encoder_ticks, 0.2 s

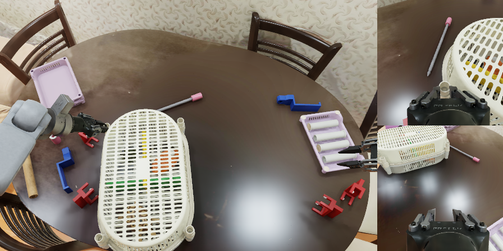R joints 4 -22 -62 85 52 8 -71, 281 -551 264, 42 54 -72, 79 -61 1, 37. L joints -3 -58 56 -52 -44 24 47, 677 82 132, 24 -57 -78, -92 -39 0, 19. Camera 66 -25 1026, 50 -16 -85, -30 -95 0
2099,1795,1348,3015,2638,2143,1238,37,2008,1390,2689,1452,1543,2323,2586,19

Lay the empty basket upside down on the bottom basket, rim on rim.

2099,1795,1348,3015,2638,2143,1238,38,1997,1390,2716,1456,1523,2313,2583,0
